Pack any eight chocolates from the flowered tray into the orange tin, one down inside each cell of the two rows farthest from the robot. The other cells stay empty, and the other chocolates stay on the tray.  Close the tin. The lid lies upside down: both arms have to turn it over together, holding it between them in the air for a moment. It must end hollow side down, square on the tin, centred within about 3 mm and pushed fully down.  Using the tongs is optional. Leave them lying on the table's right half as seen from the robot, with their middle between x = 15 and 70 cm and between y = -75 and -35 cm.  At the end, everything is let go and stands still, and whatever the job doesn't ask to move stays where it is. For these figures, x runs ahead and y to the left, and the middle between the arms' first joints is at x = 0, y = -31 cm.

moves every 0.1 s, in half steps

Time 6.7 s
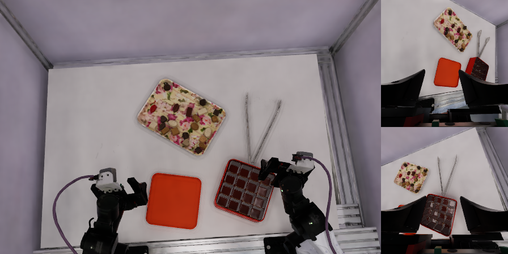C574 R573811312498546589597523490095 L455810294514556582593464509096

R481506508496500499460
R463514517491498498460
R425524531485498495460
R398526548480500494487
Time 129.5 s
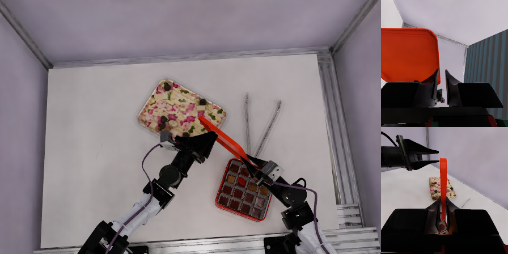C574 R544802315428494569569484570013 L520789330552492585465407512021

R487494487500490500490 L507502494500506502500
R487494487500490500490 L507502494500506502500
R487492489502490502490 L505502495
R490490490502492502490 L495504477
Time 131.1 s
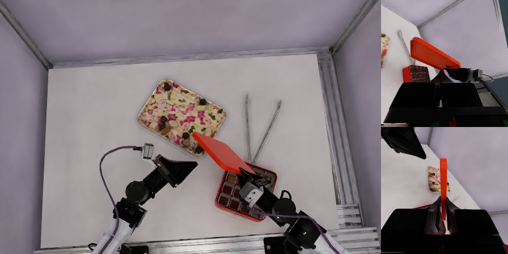C574 R538794301432517571556449565013 L506793308576495564527412461000

R560520484511550405490 L497564488566528582500
R564514485516550406490 L499556496569530579500
R566508483518550406490 L500552500571530578500
R569502480520550405490 L499558504571530578500
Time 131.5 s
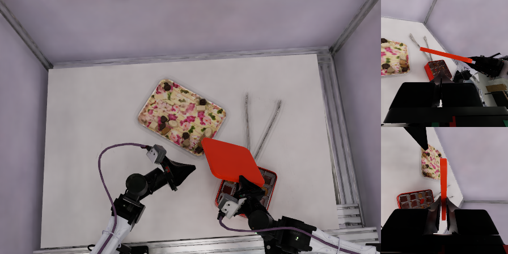C574 R539796295452537580537426557013 L506801307584507554547441434000

R571494478522548407490 L495562505569528579500
R572534475524544423490 L493558506563526572500
R574580473522540434490 L495552505558524567500
R573610477520530452490 L495542505547520553500
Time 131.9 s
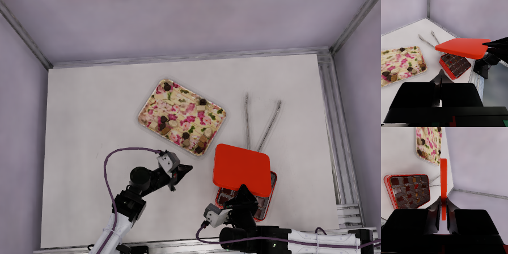C574 R541803289476546586516415550013 L504809308585521548552478417000

R562614486520524469490 L498530502538518543500
R550586495519518483490 L499518504527510527500
R537556500519514494490 L501506506518506516500
R522520505520512498490 L504498507510504510500
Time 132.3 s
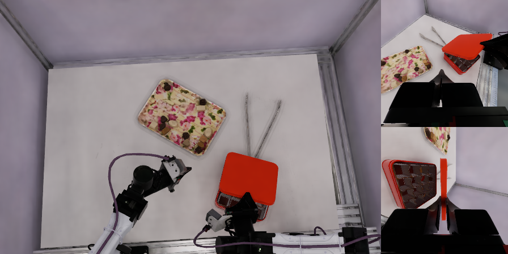C574 R546819286485548587511414549013 L504813308585527546549494413000

R518502508520510498490 L503496505508502506500
R519490510519508494490 L503494505505502505500
R521488512519506492490 L503494505505500503500
R523488511518506490490 L505492505
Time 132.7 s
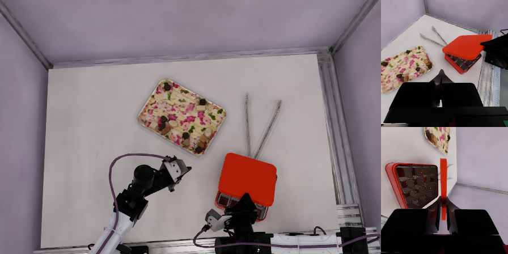C574 R546820286485547587514414549013 L504812308585528546548497412000

R523488511518506490490 L503496503
R523486509518506488490
R518488508514504491490
R514490507512504491490
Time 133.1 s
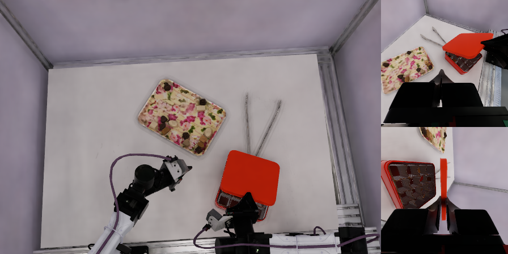C574 R547820287487542590513411544013 L504812308584528546548498412000

R510492506507502494490
R505494503
R502498502
hold
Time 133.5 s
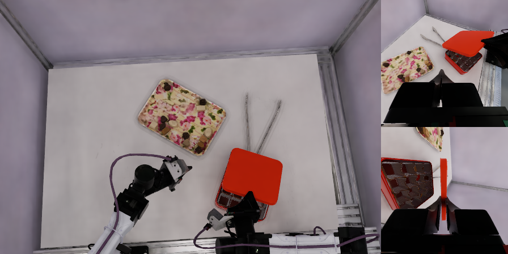C574 R549819287489540591511409541013 L504812308584528546548498412000

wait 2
R497512495502500500490
R495526489506502499490
R493538485508504498490
R494544483510504500490
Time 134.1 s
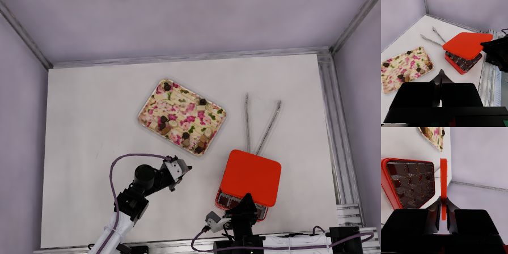C574 R547823286490538592509408539013 L504812308584528546548498412000

R496542484511506504490
R496538484512506506490
R497534486510506506490
R500530490508506506490
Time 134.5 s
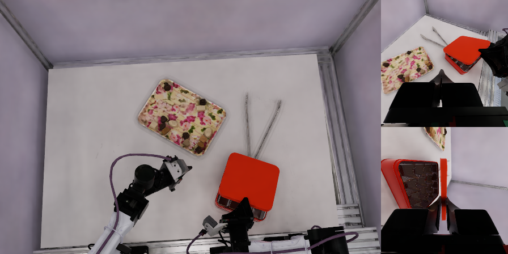C574 R546829284492534594509407535013 L504812308584528546548498412000

R502524491505504505490
R503522493503502505490
R503514495
R503508497
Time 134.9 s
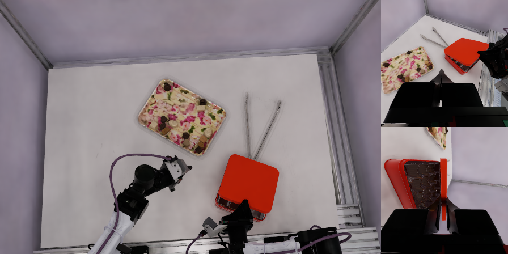C574 R546833283493533594511406533013 L504812308584528546548498412000

hold
hold
hold
R499506494
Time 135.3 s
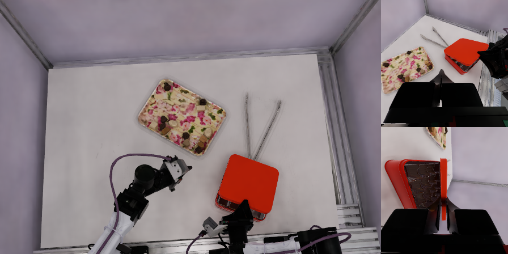C574 R546833282492533594512406533013 L504812308584528546548498412000

R498512490502502500490
R497516486506502499490
R497514486507502496490
R495514487512502497490
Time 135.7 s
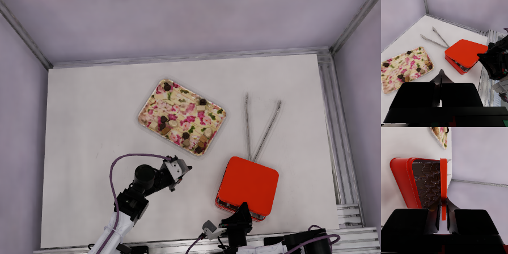C574 R546837281493530595509405530013 L504812308584528546548498412000

R493514489515502501490
R493520489516502498490
R496524491518502498490
R495522489516502500490
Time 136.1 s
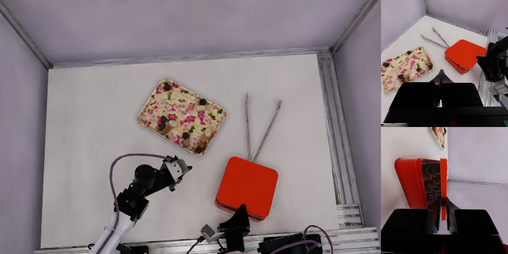C574 R545841279493520598504402521013 L504812308584528546548498412000

R495522489517504502490
R498512492509504504490
R501502494504504507490
R501494496498504511490
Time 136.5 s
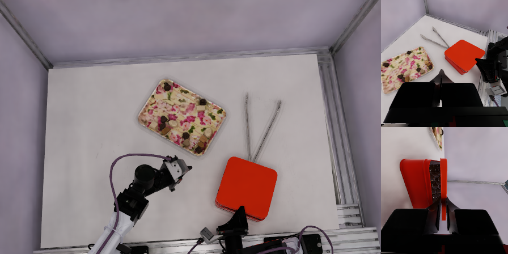C574 R545844279493513599503401514013 L504812308584528546548498412000

R501492496497504507490
R501494496497506505490
R501494496497506505490
R501496496497504503490
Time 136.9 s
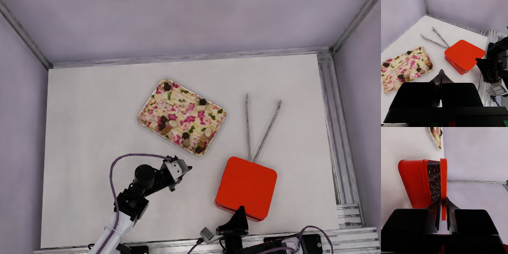C574 R545843278493513599505401513013 L504812308584528546548498412000

R503498497
R506500499
R506500499
R504500499
R504500499
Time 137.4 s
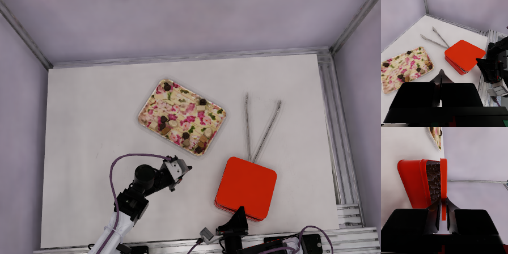C574 R545843278493514599506401514013 L504812308584528546548498412000

R504502499
hold
hold
hold
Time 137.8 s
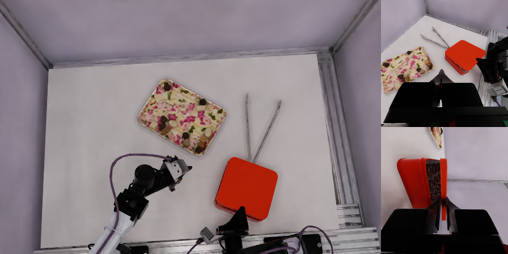C574 R545843278494514599506401515013 L504812308584528546548498412000

hold
R496500493500500500514
R494500483498500500511
R489500472498500500510 L521508495496500509500
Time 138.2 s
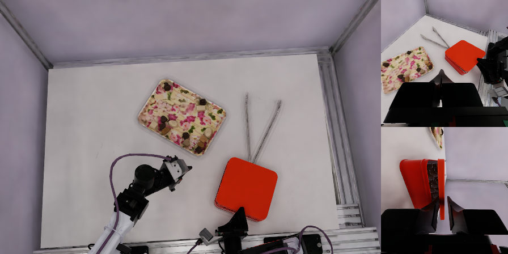C574 R544843277494515599506401516024 L504812308584528546548498412000

R491502467498502500500 L541514491490498519500
R494502466 L580530482480496537500
R499504467499504494500 L604536479471492552500
R501496469495504495500 L623552474462486568500
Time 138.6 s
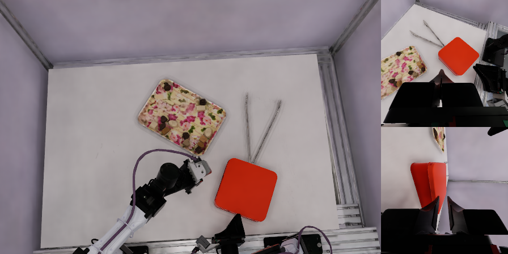C574 R541843271492518598509402519024 L520814304581544539544498410000

R502488471491504498500 L627570471457480582500
R503462479482504502500 L624586468453476591500
R505436487473504506500 L612592462452474597500
R506428492471504507500 L579598461457476590500
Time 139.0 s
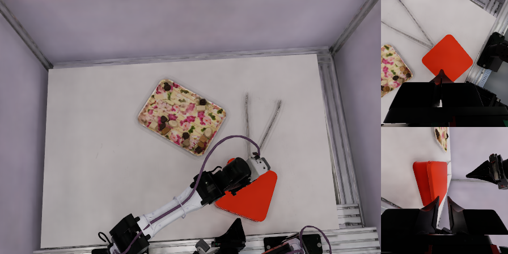C574 R540837267492527596514405528024 L551823301559576528547496412000

R503438495472502504500 L546600459461478583500
R504470499484500493500 L493594461469480564500
R506494501493500487500 L464576469480484548500
R505506503499502488500 L445546474487488534500
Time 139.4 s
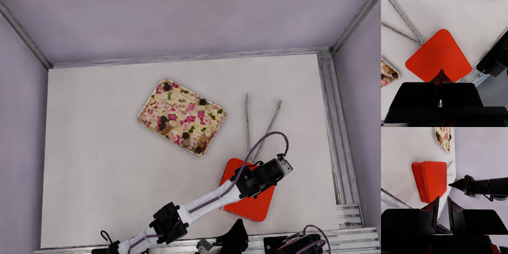C574 R540830266490536593516409538024 L559838297535592519553497415000

R503506503501502494500 L458512485496492519500
R501506504 L473504492499494513500
R501506504 L478502493500496510500
R501506504 L478502493500496510500
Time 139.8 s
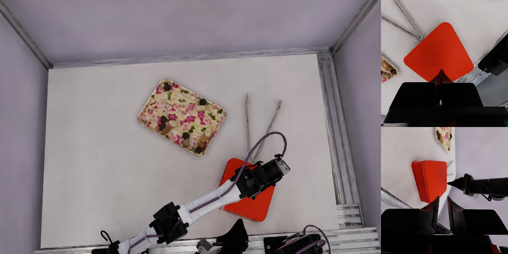C574 R540830266491537593515409538024 L557838297532593519554498416000

R501506504 L480500494500498510500
R500506502 L482500494500498508500
R498504502 L488500492
L495498495
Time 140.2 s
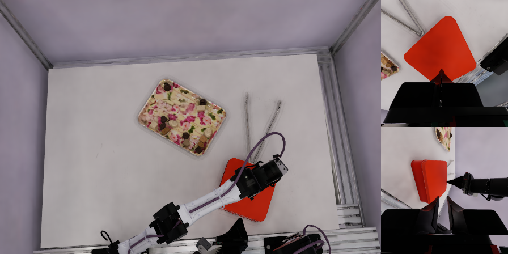C574 R541831266492536593514408537024 L554839296528594519555500417000

L499496496
L500496498
L500494500
L502494502
L502494502
L502494502
L502494502
L502494502
L502494502
L502494502
L502494502
L502494502
L502494502
L502494502
L502494502
L502494502
L503514503500500502500
L505532503499500504500
L505542505497500507500
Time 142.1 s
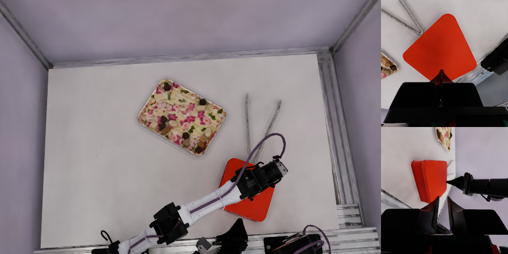C574 R540831266492536593514408537024 L554839296527594519555500417000

L505554505496500509500
L503562503496500511500
L503572503495500513500
L503578503495500513500
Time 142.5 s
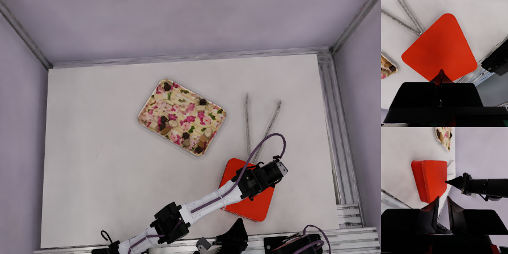C574 R540831266492536593514408537024 L554842296526595518555501417000

L503580503495500513500
L503568503496500511500
L503558503496500509500
L500552502496500509500
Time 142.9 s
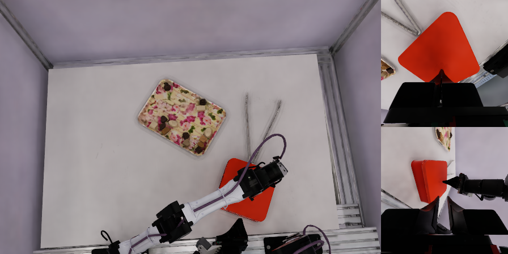C574 R540831266492536593514408537024 L555844296525595517555501417000

L498550502496500509500
L498534502497500507500
L498516502499500504500
L491482498502500498540
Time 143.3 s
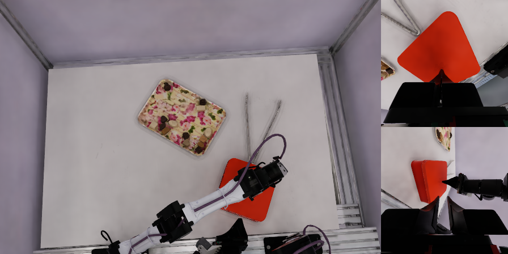C574 R540831266492536593514408537024 L555845296524595517555501417003

L483446496505500493540
L449422485505500493540
L419394475504500491510
L408392474504500491507
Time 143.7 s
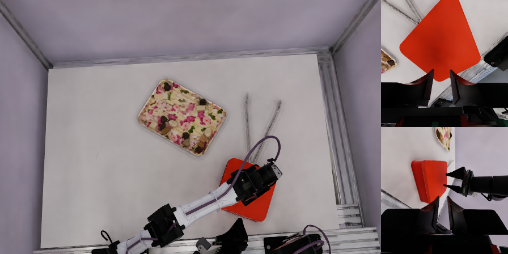C574 R540831266492536593514408537024 L547837292525595517555501417046

L415402478504500491500
L436436488
L447472492
L464500496495502507500
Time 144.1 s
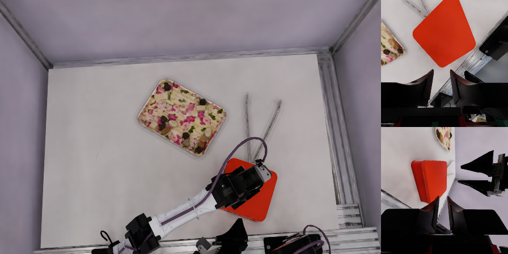C574 R540831266492536593514408537024 L539824290531593521556500417047

L474512496496504509500
L481510496495504507500
L483508498497504507500
L483508498497502505500
